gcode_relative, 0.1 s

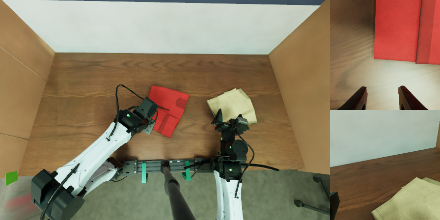R 234 -303 197, 96 -25 -10, -26 -96 -12, 99. L 213 96 135, 20 -9 -98, -46 -89 -2, 31. Camera 65 30 785, 32 -4 -95, -3 -100 4

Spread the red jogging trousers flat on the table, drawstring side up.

T2 G91 G1 X-0.8 Y0.3 Z-0.5 A0.0 B0.0 C0.0 S29.7
